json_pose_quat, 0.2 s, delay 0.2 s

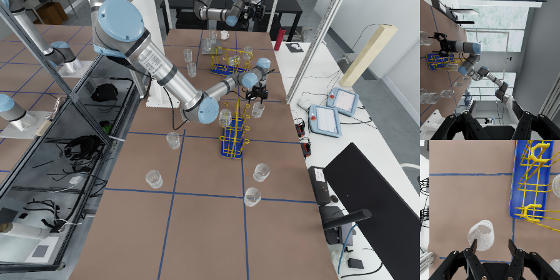R 690 -172 122, 6 0 -100, -100 1 -6, 81. L 558 154 518, -35 -94 0, 0 0 100, 88. Camera 403 -1122 1004, -2 57 -82, 100 5 1
{"right": {"position": [0.690, -0.172, 0.122], "rotation": [0.021, -0.704, 0.709, -0.024], "gripper": 0.081}, "left": {"position": [0.558, 0.154, 0.518], "rotation": [0.696, 0.695, -0.126, -0.129], "gripper": 0.088}}

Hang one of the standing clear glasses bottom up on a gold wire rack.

{"right": {"position": [0.690, -0.173, 0.119], "rotation": [0.019, -0.703, 0.711, -0.023]}}
